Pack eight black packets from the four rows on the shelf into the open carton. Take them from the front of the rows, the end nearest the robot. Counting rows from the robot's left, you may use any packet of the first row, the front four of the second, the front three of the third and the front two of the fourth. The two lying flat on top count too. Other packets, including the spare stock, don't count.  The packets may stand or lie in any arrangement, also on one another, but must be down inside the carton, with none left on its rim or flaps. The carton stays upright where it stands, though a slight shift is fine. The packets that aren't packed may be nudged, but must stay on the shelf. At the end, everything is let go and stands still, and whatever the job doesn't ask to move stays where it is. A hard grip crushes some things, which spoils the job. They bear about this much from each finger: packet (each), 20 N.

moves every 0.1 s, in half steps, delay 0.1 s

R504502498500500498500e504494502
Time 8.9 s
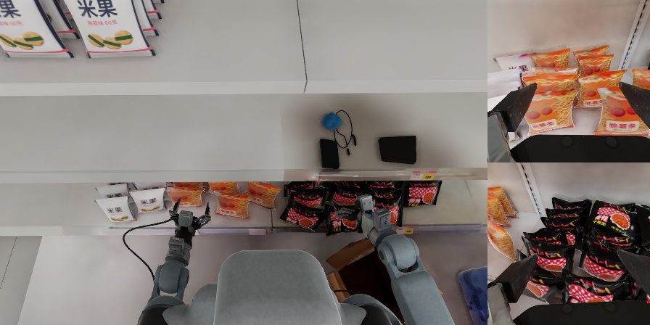C564 R591774351478560577596500527101e627724203 L454775348512531594599503487102e432746188

R513508493495496492500e516478504
R527516487491492485500e535454513
R539522484488488477500e548432522
R542528480485484471500e557414533
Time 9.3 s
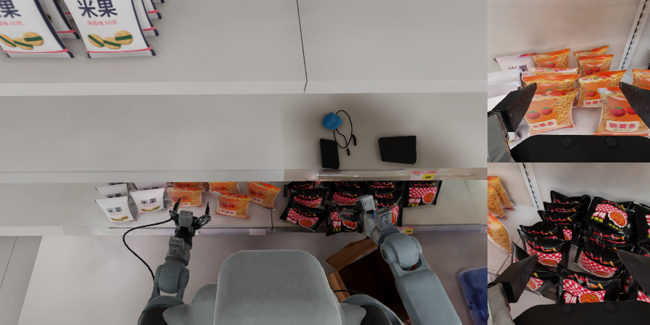C564 R595776349480566573594492532101e633716207 L454775348512531594599503487102e432746188

R541528482483478467500e561400551
R531526487483474465500e561392571
R518528494481470464500e555392591
R494532501481464466500e545398612
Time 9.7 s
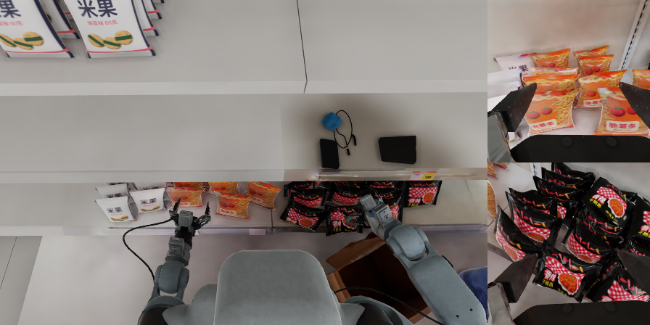C564 R600781346485578561583476551101e644696220 L454775348512531594599503487102e432746188

R472534507481460470500e532408630
R446540507482458476500e517426641
R424546505484458479500e504446646
R403554497485456485500e490466648
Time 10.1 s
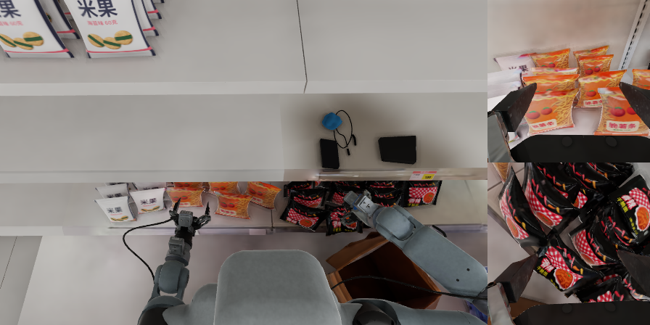C564 R590789348485587546559470575101e648681247 L454775348512531594599503487102e432746188

R393556490485458489500e479484639
R390554484485462493500e472502627
R391550478488468497500e468514609
R407542476490474499500e468518585
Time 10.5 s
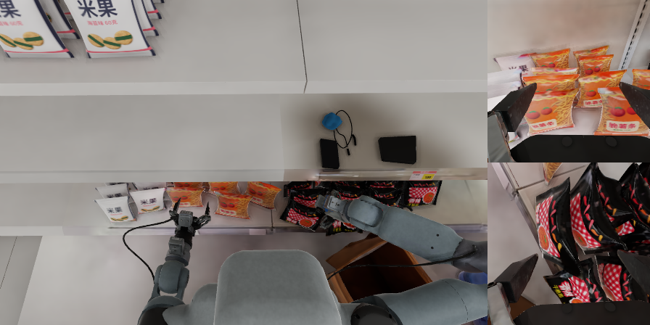C564 R567799345479592533534476591101e644679271 L454775348512531594599503487102e432746188

R428532477492480501500e474516563
R457518486496488500500e483510536
R484508496e493506515
hold
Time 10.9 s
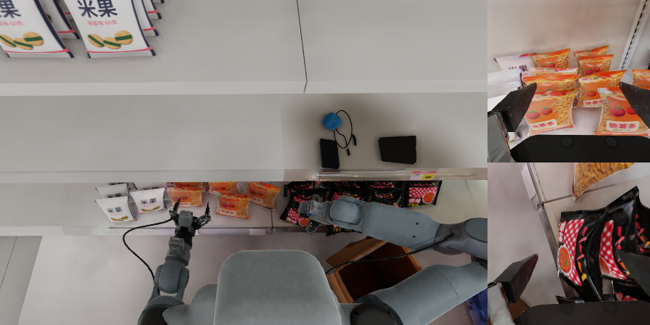C564 R557803341475593527525479594101e640681282 L454775348512531594599503487102e432746188

hold
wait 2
R509516507496504500494
R515530515492506503494
R520542516490508503487
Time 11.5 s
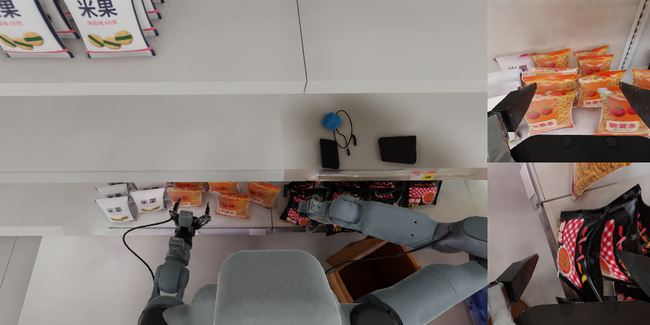C564 R558806343475593525527482594097e639681284 L454775348512531594599503487102e432746188

R520546516490508501487e476492542
R513544507490504501487e474486545
R513538507494502501487
R508536499494502501487
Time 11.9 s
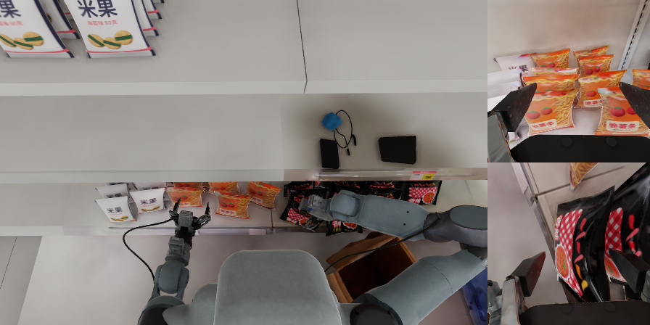C564 R560814345474594521531488594080e635682291 L454775348512531594599503487102e432746188

R503538494492500501488
R499534490492500503487e477496532
R501532488494500503487e477492532
R505518493498500498487
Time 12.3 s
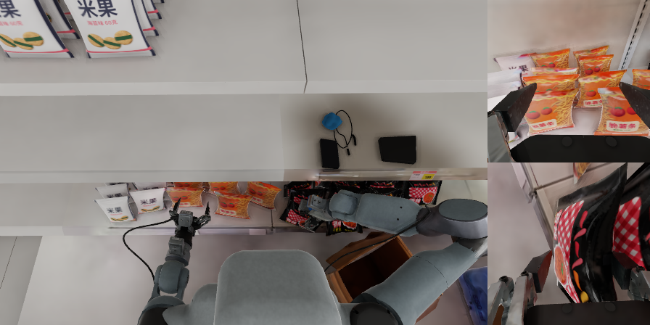C564 R559821343472595516530493595063e632682295 L454775348512531594599503487102e432746188

R506506497498502498487
R500500500500500500487
R500500500500500500487
R500500500500500500487
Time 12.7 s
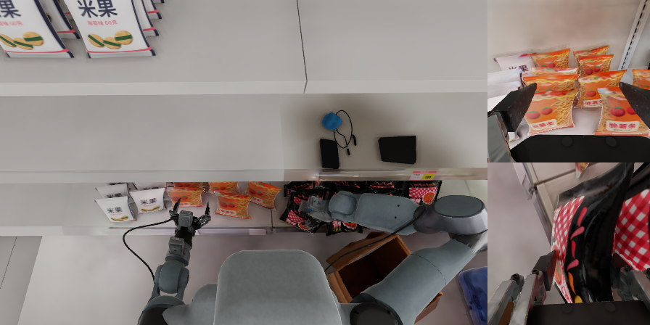C564 R560821343473595516531493595052e631682296 L454775348512531594599503487102e432746188

R500500500500500500487
R500500500500500500487
R500500500500500500494
R500500500500500500494
